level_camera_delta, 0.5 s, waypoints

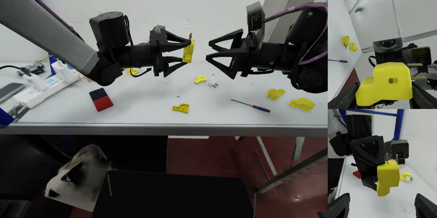R 123 149 345, -96 0 29, 29 -8 95, 68. L 54 161 364, 100 -3 7, -2 -97 -23, 53. Camera 338, -1 72 69, 100 2 0

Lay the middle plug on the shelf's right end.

R500500500501500500501 L499495494501502499490
